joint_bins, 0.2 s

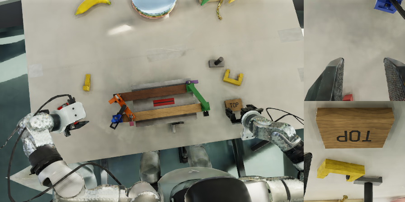R joints -2 -87 8 -28 -70 -40 34, 240 -237 50, 49 4 -87, -6 100 1, 78. L joints -107 93 -131 41 -68 -23 -86, 250 314 163, 15 -48 -87, -96 -29 0, 31. Camera 176 101 833, 16 -2 -99, -10 -99 0

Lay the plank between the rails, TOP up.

127 129 129 129 128 128 128 249 128 128 128 128 128 128 128 99
